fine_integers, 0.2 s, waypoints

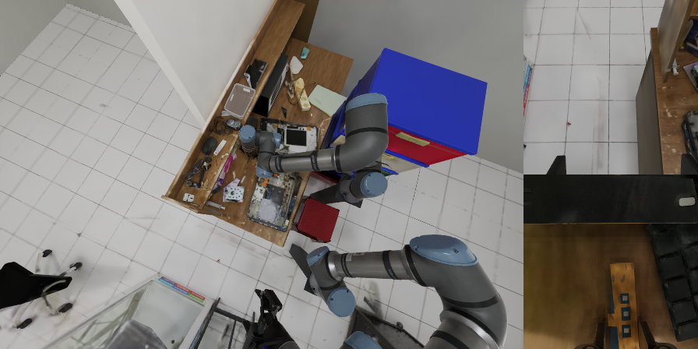R 648 -230 17, -1 0 -100, -100 0 1, 29. L 375 331 440, 50 1 -86, 0 -100 -1, 88. Camera 459 65 1020, 8 -20 -98, -92 -39 1
64802,-22992,1744,22229,-22150,-111,2939,37506,33067,44033,-30237,-21,-8142,8758

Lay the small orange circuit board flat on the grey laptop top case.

64808,-22989,1442,22240,-22126,-115,2958,37506,33068,44032,-30237,-21,-8141,8760
